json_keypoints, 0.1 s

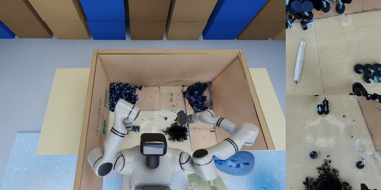R 257 -225 111, 5 34 -94, 99 -14 0, 31. L 209 135 64, 0 0 -100, -14 -99 0, 5. Camera 40 57 1237, 37 -2 -93, -1 -100 2
{"right": {"points": [250.7, -265.8, 223.3, 231.6, -221.2, 110.6, 282.5, -228.4, 110.8]}, "left": {"points": [209.2, 134.8, 184.4, 207.6, 122.7, 64.4, 211.0, 147.1, 64.4]}}

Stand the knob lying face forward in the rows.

{"right": {"points": [250.9, -265.9, 223.3, 231.2, -221.1, 110.6, 282.9, -228.5, 110.7]}, "left": {"points": [202.7, 127.7, 184.4, 201.4, 118.3, 64.4, 204.2, 138.1, 64.5]}}
